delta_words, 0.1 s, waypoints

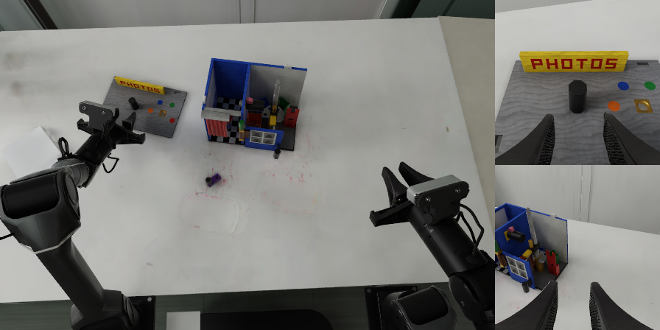R 262 653 227, -28 38 88, 95 1 30, 25. L -304 906 466, 21 50 84, 97 0 -25, 38. Camera 957, 1 94 35, 100 -1 0

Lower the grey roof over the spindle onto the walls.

R right 0 tipaway 0 open 1 L right 2 down 8 away 13 close 1
